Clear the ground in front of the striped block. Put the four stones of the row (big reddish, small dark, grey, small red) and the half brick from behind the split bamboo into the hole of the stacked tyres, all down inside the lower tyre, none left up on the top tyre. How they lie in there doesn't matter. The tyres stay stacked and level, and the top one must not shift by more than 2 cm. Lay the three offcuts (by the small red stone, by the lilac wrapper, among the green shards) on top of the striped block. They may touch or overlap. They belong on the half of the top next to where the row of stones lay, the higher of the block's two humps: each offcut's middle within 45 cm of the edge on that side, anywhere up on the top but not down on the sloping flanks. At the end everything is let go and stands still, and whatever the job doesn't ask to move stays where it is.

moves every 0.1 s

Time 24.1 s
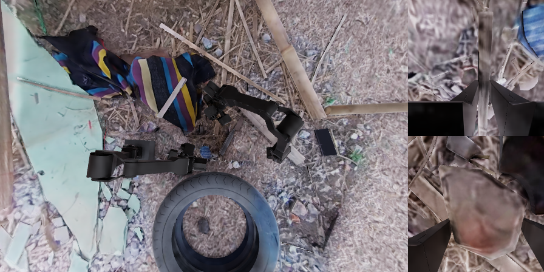C587 R514697293479597486444500583072 L476697228500600500595500469010

R504490500 L492491501
R501496500 L497497500
hold
hold
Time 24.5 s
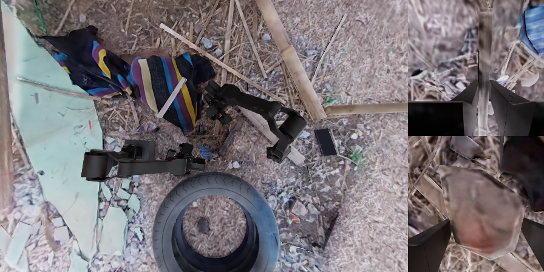C587 R515696293479597486444500583072 L475695228500600500595500469010

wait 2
R500486499
R500474497500500499490
R500459480500502499490
R502452463499503498490
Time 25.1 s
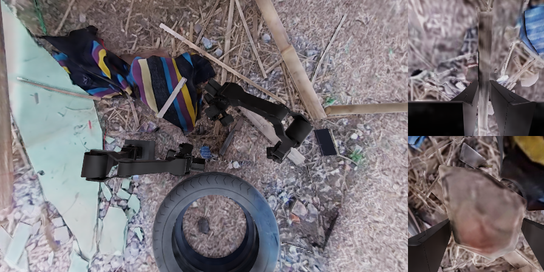C587 R515684288480597486445501584072 L475695228501600500595499469010

R503455448499504497490
R504461440499504496490
R506467436499505495490
R505468435499506495490
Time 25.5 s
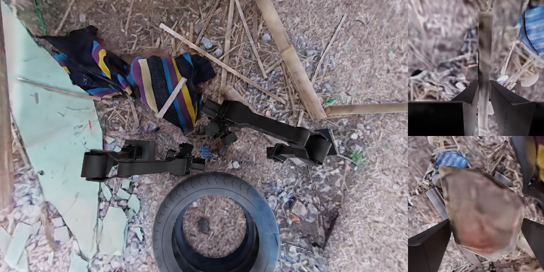C587 R516668264485598487450504587072 L475695228501600500595499469010

R505470435500507496490
R505471434500507496490
R504472434501507497490
R505473433501508497490
